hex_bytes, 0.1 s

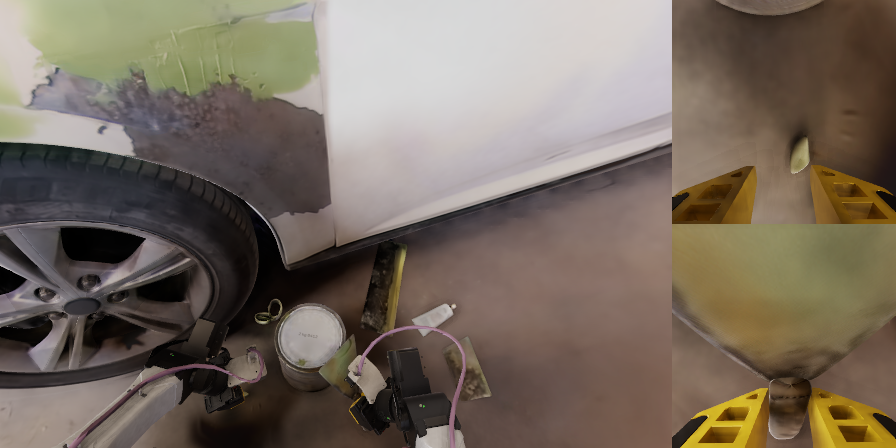R 78 808 186, -48 84 24, 66 16 74, 22. L -200 832 223, 28 95 14, 38 2 -92, 33. Camera 872, 2 76 65, 100 -3 0

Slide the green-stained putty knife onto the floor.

8037FD7F880C7FE804EDA7FF80B8017F57EF81FA89
